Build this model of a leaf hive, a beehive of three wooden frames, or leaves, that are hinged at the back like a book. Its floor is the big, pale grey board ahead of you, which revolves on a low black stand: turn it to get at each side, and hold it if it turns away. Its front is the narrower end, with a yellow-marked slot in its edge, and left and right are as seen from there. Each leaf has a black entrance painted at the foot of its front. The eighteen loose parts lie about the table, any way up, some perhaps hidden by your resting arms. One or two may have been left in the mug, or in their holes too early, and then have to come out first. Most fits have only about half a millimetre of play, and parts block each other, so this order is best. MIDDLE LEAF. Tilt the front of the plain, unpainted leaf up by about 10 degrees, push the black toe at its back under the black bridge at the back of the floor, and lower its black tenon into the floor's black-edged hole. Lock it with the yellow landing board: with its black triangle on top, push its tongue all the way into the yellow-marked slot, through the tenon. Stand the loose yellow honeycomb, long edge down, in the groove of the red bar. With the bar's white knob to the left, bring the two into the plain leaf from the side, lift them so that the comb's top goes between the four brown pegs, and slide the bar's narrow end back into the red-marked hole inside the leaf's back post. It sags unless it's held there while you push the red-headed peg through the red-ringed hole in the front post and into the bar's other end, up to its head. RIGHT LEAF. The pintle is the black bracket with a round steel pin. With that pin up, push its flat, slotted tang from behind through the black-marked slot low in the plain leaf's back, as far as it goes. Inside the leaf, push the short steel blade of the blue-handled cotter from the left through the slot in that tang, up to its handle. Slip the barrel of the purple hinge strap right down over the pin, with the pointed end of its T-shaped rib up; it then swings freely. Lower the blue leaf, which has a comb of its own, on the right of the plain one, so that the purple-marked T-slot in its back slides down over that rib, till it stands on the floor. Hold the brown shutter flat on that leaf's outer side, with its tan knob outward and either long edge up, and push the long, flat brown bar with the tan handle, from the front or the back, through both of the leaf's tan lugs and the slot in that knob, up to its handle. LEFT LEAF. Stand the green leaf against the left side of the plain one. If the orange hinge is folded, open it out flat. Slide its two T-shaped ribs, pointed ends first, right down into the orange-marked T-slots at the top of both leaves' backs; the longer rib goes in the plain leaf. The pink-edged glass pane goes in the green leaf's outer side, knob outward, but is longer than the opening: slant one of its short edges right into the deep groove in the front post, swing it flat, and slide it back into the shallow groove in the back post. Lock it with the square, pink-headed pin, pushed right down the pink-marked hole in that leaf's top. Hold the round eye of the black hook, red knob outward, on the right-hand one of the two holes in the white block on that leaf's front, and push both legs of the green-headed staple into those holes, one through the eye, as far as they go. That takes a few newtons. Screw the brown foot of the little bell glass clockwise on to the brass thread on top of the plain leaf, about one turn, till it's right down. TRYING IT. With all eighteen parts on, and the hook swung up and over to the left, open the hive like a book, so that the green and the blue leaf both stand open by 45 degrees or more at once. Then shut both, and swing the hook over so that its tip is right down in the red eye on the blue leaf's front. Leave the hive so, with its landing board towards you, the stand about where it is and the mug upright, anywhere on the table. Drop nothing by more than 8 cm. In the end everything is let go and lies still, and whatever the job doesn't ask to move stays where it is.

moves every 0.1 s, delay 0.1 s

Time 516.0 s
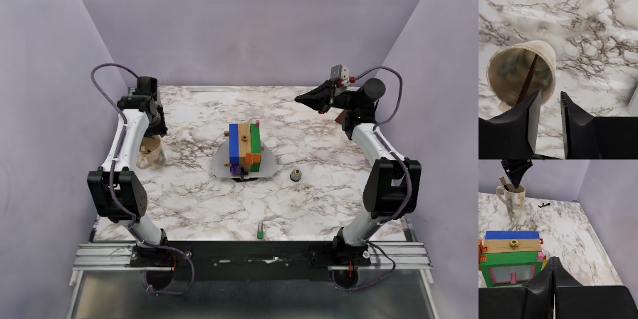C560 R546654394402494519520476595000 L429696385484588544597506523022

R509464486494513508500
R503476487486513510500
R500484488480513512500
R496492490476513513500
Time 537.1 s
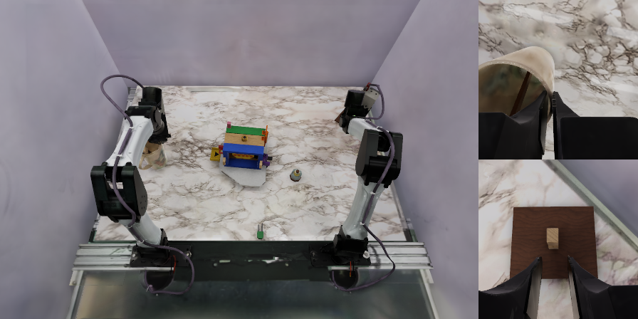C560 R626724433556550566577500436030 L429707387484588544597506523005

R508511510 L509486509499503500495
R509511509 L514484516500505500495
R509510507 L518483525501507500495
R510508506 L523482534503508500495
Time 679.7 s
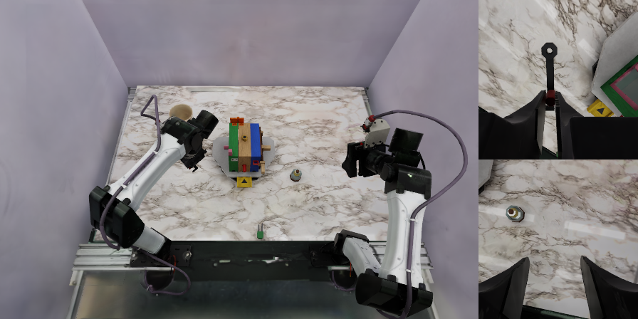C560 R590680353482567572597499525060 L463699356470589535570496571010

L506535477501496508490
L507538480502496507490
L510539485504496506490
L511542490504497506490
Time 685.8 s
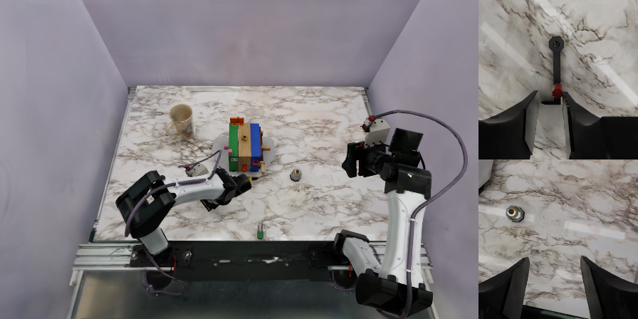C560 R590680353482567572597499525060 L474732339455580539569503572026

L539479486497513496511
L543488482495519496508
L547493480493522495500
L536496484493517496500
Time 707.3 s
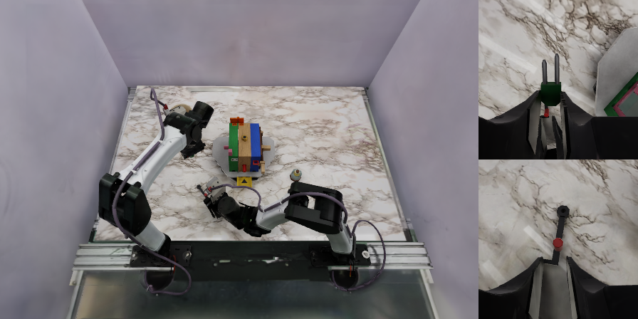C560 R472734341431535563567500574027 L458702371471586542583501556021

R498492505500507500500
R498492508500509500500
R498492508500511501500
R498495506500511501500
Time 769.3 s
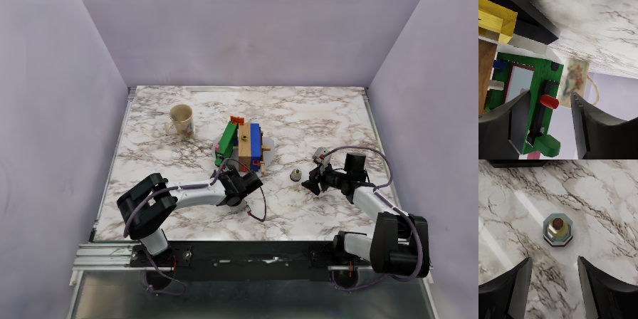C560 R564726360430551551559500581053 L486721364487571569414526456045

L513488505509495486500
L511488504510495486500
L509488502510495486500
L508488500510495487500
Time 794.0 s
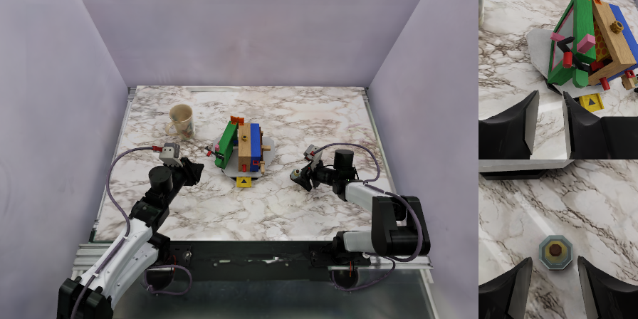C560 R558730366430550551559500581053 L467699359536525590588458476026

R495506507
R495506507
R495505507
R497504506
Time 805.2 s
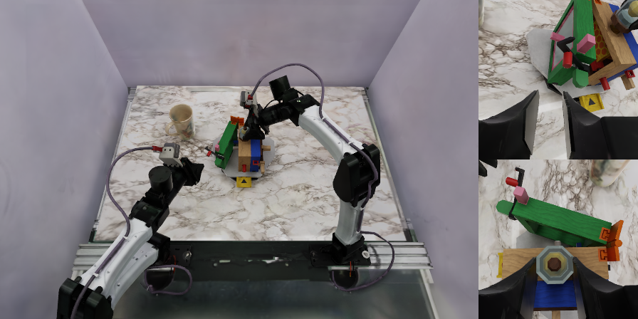C560 R503689384414550499499499600038 L467699359536525590588458476026

R500497499
R500497499
R500497499
R500497499
R500497500
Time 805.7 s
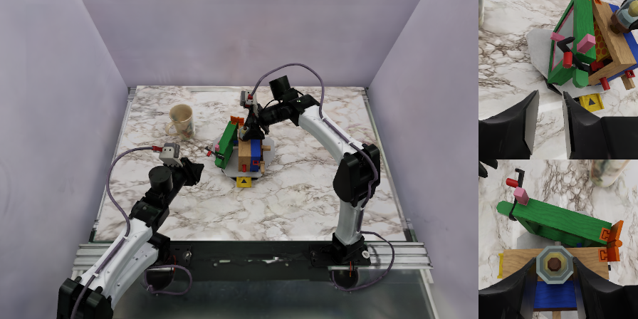C560 R503689384414550499499500600038 L467699359536525590588458476026

R501498500
R501498500
R500498500
R500498499
R500498499
R501498500
R500498500
R500498500
R500498499
R500498500
R500498500
R500498500
R501498500
R500498500
hold
R500498499
hold
R500499500
R500500499
R500502499
R500503499
R500504500
R500505500
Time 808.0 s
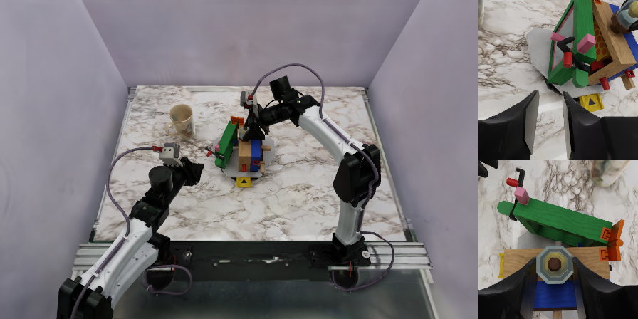C560 R503689384413550499499500600038 L467699359536525590588458477026

R500505501
R500505500
R500505500
R500505500
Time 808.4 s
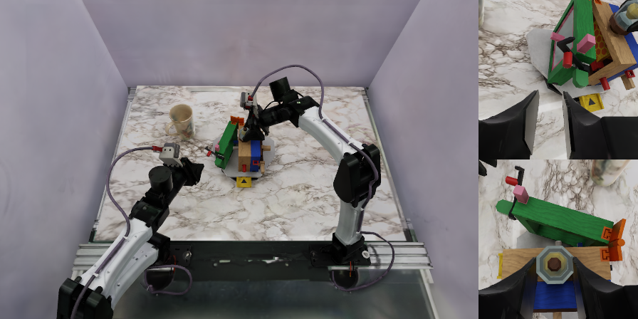C560 R503690384413550499499500600038 L467699359536525590588458477026

R500504500
R500504500
R500504500
R500504500
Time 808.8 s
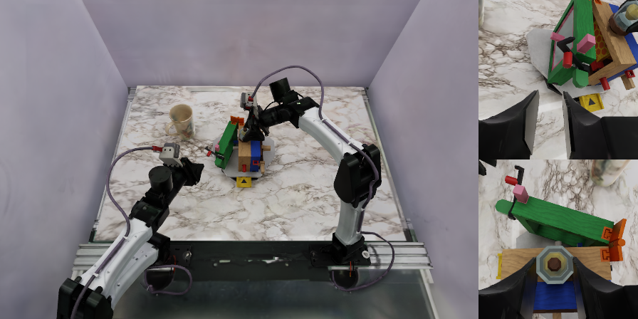C560 R503690384413550500499500600038 L467699359536525590588458477026

R500504500
R501504500
R501504501
R501504500
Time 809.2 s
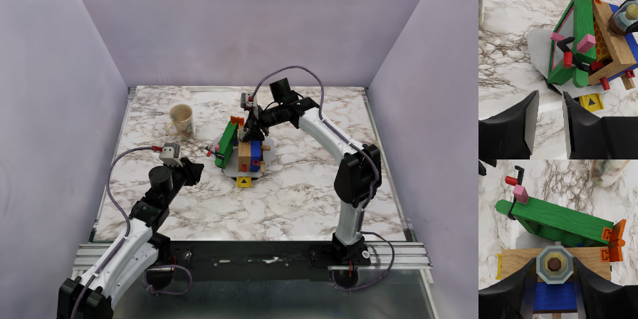C560 R503690384413549500499499600038 L467699359536525590588458477026

R501504501
R501504500
R501504500
R500504500
R500504500
R501504500
R501504500
R501503500
R500500500500500500490
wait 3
R500500501500505500490
R500500501500510500490
R501500502500515500490
R500501503499519499490
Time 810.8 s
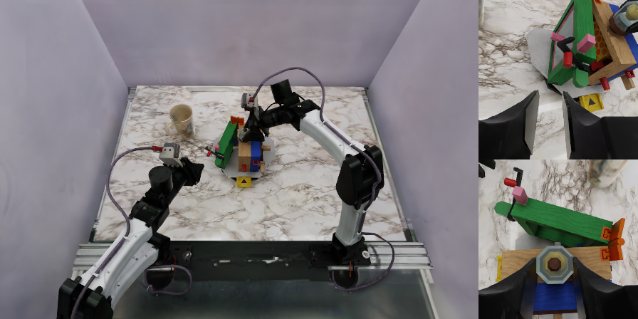C560 R503690384412548505504498600038 L467699359536525590588458477026

R500501504498520499490
R500500504498521499490
R500500504497521499490
R500500504497522499490
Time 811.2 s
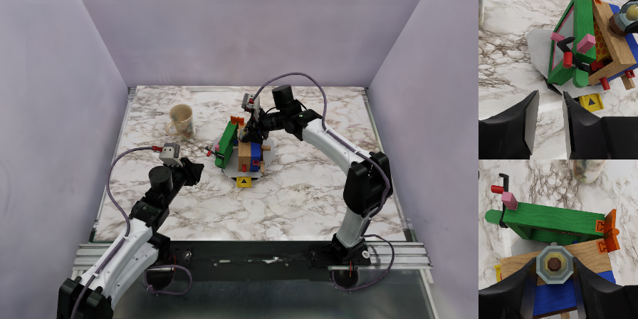C560 R504690384414547520521497598038 L467699359536525590588458477026

R501500504497522499490
R501500504498522500490
R501500504498522500490
R501500504498522500490
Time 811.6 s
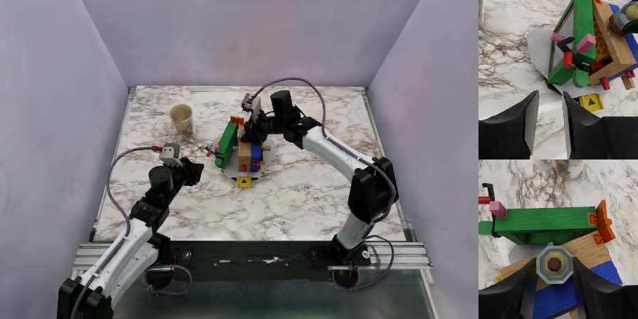C560 R504691385419548535538498592038 L467699359536525590588458477026

R502500504498522500490
R502500503498522500490
R502500503499522500490
R502500503499522500490
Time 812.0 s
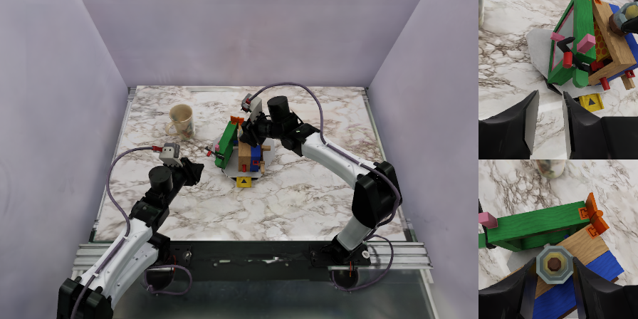C560 R504691386427548548555499584038 L467699359536525590588458477026

R503500503499522500490
R503500503499522501490
R503500503499522501490
R504500503499522501490
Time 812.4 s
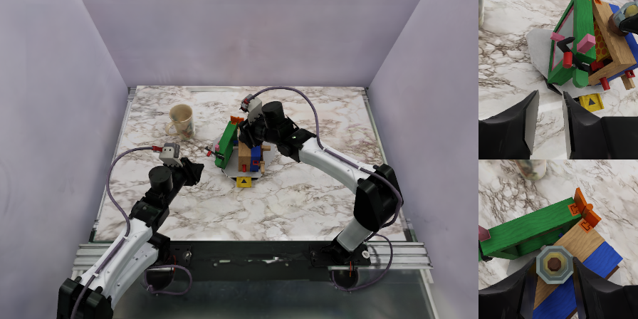C560 R504691386437548561569499572038 L467699359536525590588458477026

R504500502499522500490
R504500502499522500490
R504500502499522500490
R504499502499522501490
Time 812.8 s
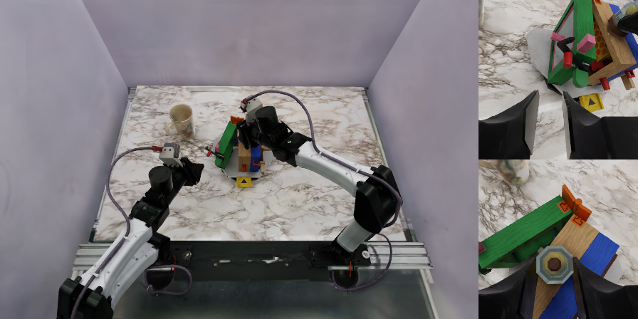C560 R505691386449548571581499559038 L467699359536525590588458477026

R504500503499522501490
R503500503499522500490
R502500502498522500490
R502500502498522499490
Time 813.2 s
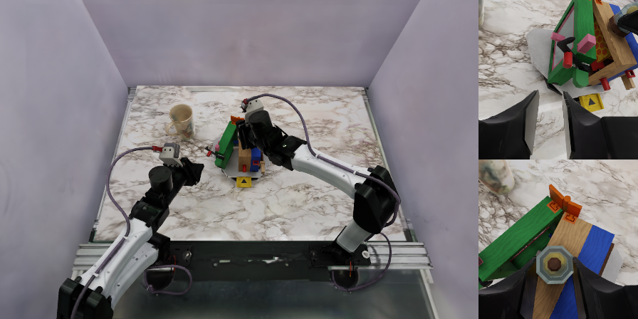C560 R505691386461547579590500544038 L467699359536525590588458477026

R503500502498522499490
R503500501499522499490
R503500501499522499490
R503499501499522498490
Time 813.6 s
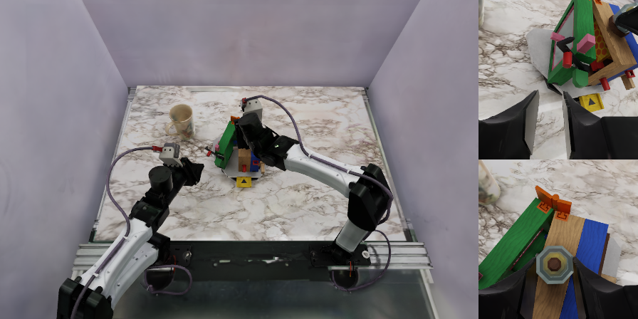C560 R506691387476548584596501527038 L467699359536525590588458477026

R504499501499522498490
R504499500499522498490
R504499500500522499490
R504499500500523499490
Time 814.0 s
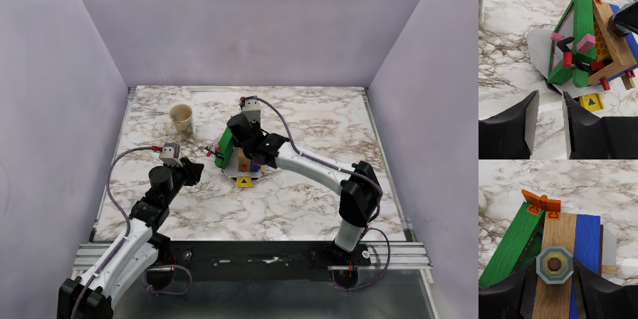C560 R506691387492550586600501509038 L467699359536525590588458477026

R504499499501523499490
R505499499501522498490
R505499498501522498490
R505499498501522498490
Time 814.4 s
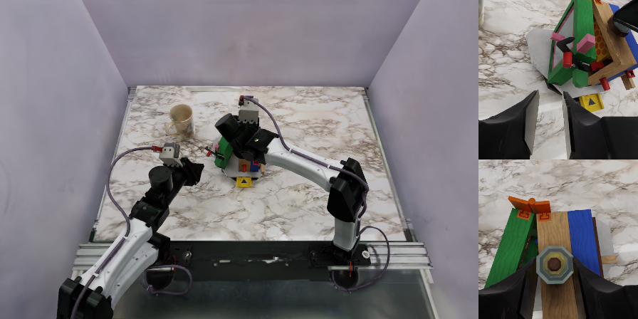C560 R507691387508551586600501490038 L467699359536525590588458477026

R505499497501522498490
R505499497502522498490
R506499497502517498490
R506499497503511498490
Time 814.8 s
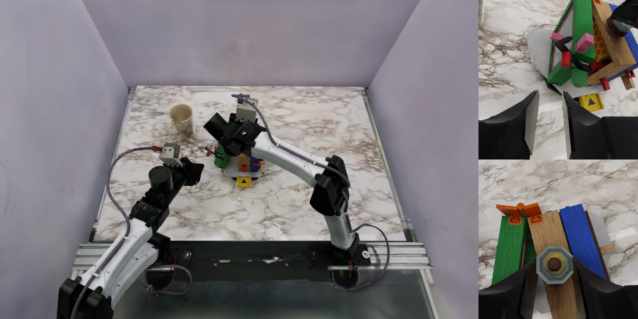C560 R507691387524552582596500472038 L467699359536525590588458477026

R505499497503507498490
R503499498503504497490
R502498498502503496490
R502498498502502496490
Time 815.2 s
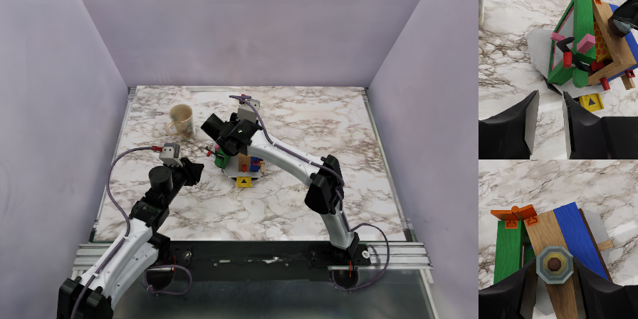C560 R508691387527552581595503468038 L467699359536525590588458477026

R502499498502501495490
R502499499501500496490
R502499499501500497490
R502498499
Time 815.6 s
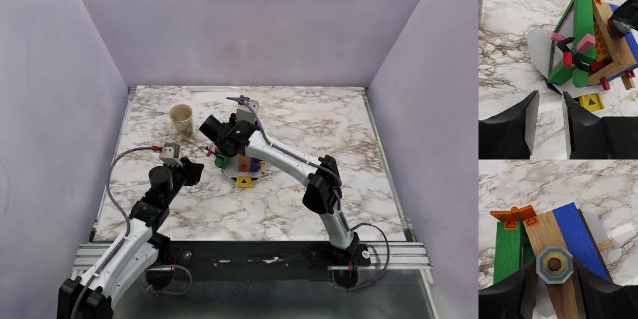C560 R507691387529550582594501467038 L467699359536525590588458477026

R502498499
R501498500
R501498500
R501498500
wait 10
R501499500500500500539
R501499500500500500539
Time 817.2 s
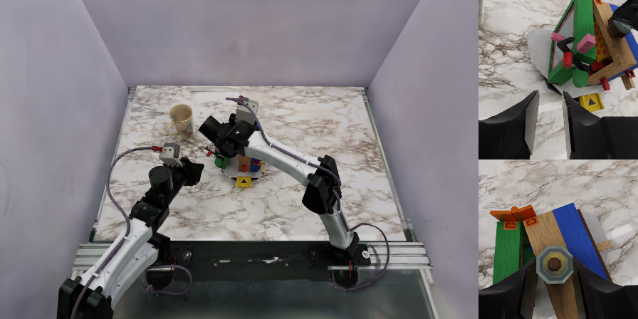C560 R508691387529549582594500467039 L467699359536525590588458477026

R501499500500500500536
R498498503
R499498504502501503500
R498497504502501503500
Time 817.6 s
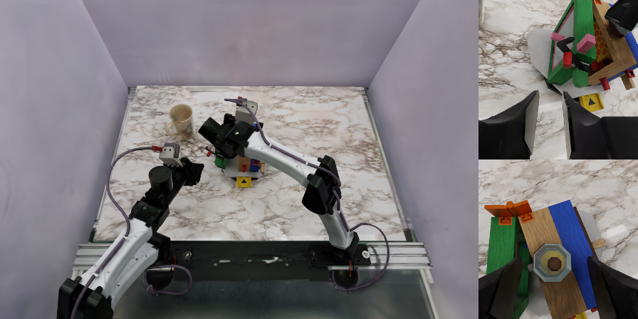C560 R508692385530550582595496468076 L467699359536525590588458477026

R498498504502501503500
R498497504503494503500
R497497505504487502500
R498497503504481501500
R493490504505477503500
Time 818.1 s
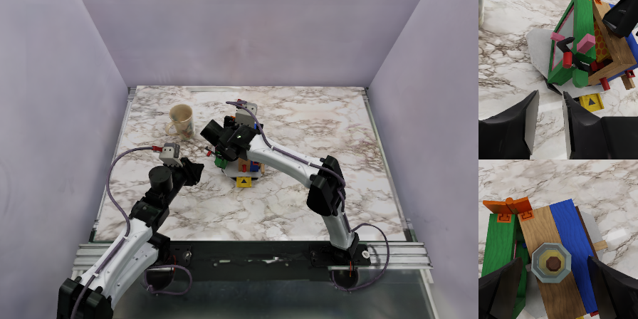C560 R510694385525548584597494475076 L467699359536525590588458477026

R488488507506475505500
R486492507505474505500
R484496506505473504500
R483497506505472504500
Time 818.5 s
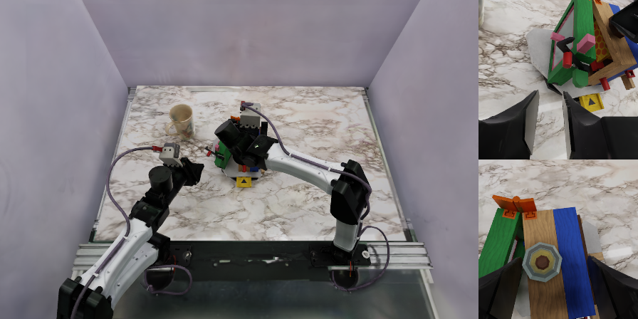C560 R510692385507544589600496494076 L467699359536525590588458477026

R483496505505471504500
R483493504505470505500
R482491503506470505500
R482491501506469505500
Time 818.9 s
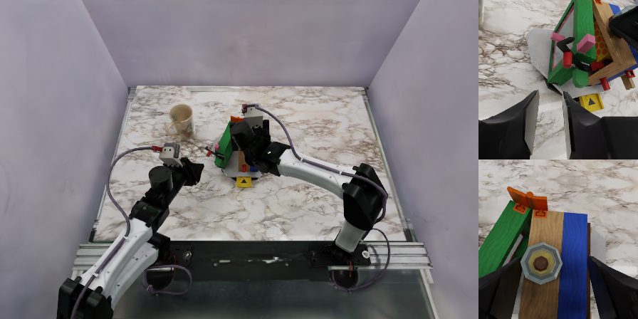C560 R510692387487542590599496516076 L467699359536525590588458477026

R482492499506469505500
R482494498506468505500
R482493497506468506500
R482493496506468506500
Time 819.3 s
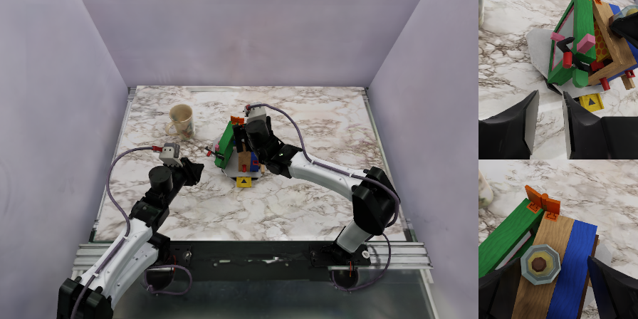C560 R509692387467540586593496537076 L467699359536525590588458477026

R482492495506468506500
R482491493506467506500
R482491491506467506500
R483491490506467506500
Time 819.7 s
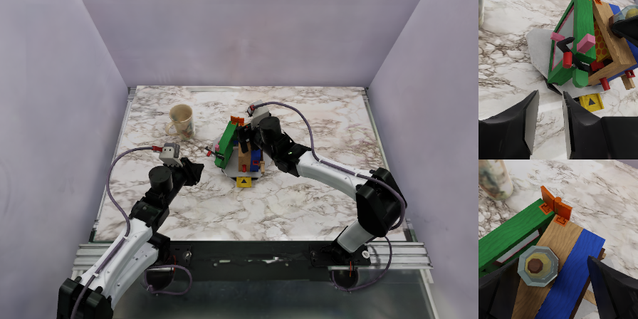C560 R508692388448537577582498557076 L467699359536525590588458477026

R484492489505467505500
R485493488504466505500
R485494487504466504500
R485495486503466504500
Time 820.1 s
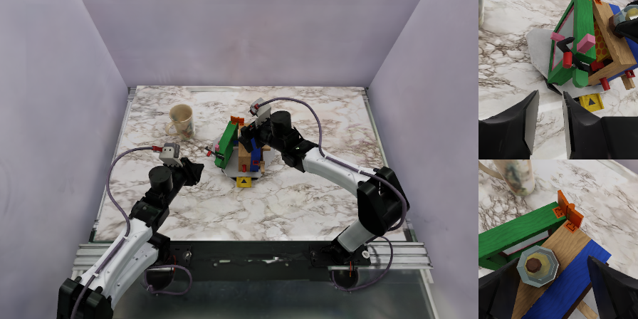C560 R507692388431535563567499574076 L467699359536525590588458477026

R485495487503466503500
R484496488502465503500
R484498488501465502500
R486502485500465501500
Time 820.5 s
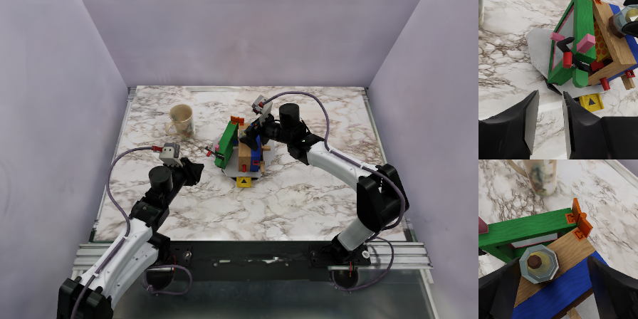C560 R506690389417532546548498588076 L467699359536525590588458477026

R488504484499465501500
R490504483499465501500
R491504482498466502500
R493506481498466502500
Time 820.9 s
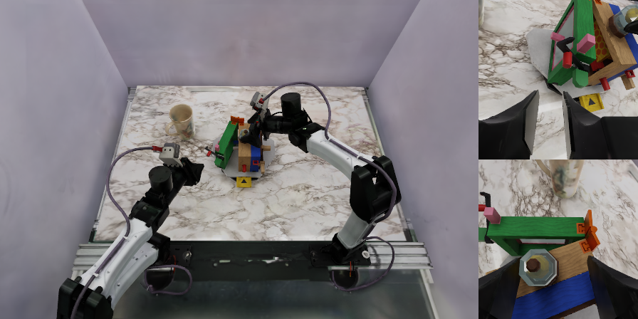C560 R504689389409533525525496597076 L467699359536525590588458477026

R494506480497466502500
R495506480497466502500
R497507480496466502500
R499508479495467502500
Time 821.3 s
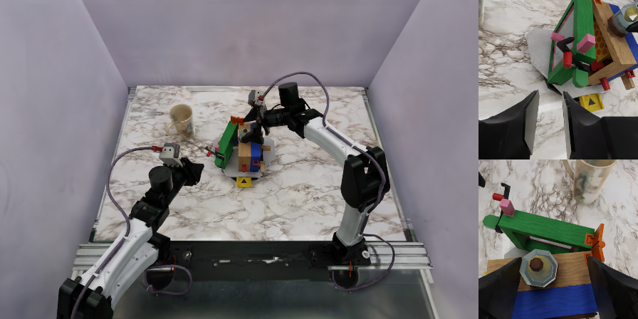C560 R503689388406534502500494600076 L467699359536525590588458477026

R502509478493468502500
R504510477492469502500
R506510478492477503500
R508510479491485503500
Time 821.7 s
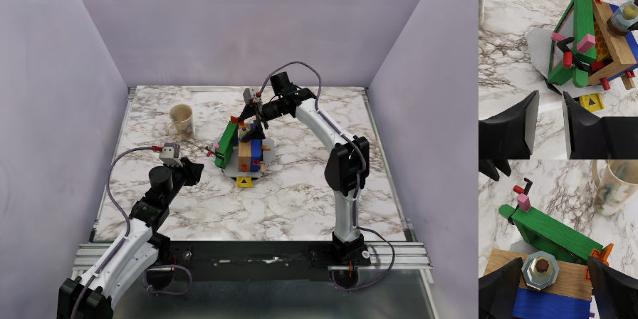C560 R501688387410536478473493596076 L467699359536525590588458477026

R509509480491492503500
R504500484492495505500
R499497488493496507500
R497497491493496507500
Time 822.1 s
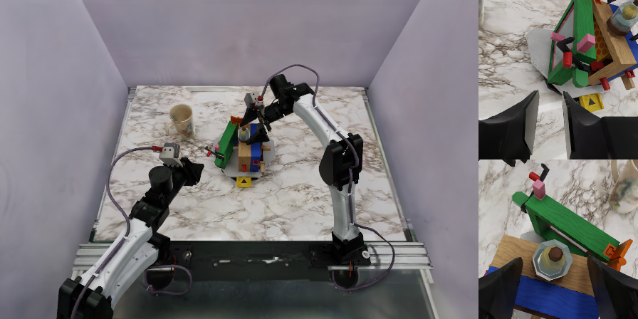C560 R504692385412539473469495595076 L467699359536525590588458477026

R497496491493497507500
R497497493493497506500
R497496496495498506500
R497497497496499505500
